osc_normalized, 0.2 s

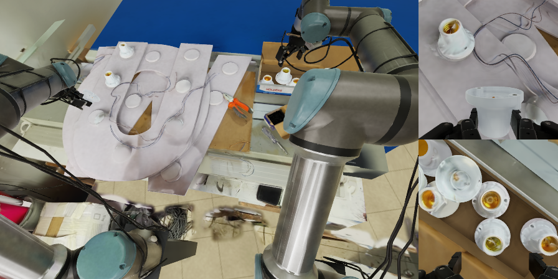R 820 -178 100, 7 5 -100, -56 83 0, 88. L 524 671 97, 29 -24 -92, -64 -77 0, 46. Camera 78 -7 752, 44 15 -89, 17 -98 -8

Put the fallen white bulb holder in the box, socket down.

[0.000, 0.000, 0.000, 0.000, 0.000, 0.000, -0.99, 0.000, 0.000, 0.000, 0.000, 0.000, 0.000, 0.87]
